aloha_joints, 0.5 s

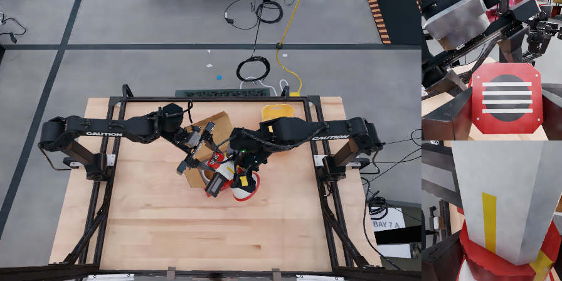R joints 5 95 98 -63 -14 23, -77 -64 259, -27 46 -84, 91 -15 -38, 67. L joints 7 88 67 4 37 12, -46 -7 308, -50 -83 -22, -85 52 -3, 48. Camera -299 -2 1032, 41 2 -91, 0 -100 -2
[0.130, 1.531, 1.172, 0.071, 0.651, 0.204, 0.60, 0.083, 1.660, 1.707, -1.097, -0.239, 0.402, 0.84]

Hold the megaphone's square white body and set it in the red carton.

[0.130, 1.531, 1.172, 0.071, 0.651, 0.204, 0.06, 0.083, 1.660, 1.707, -1.097, -0.239, 0.402, 1.00]
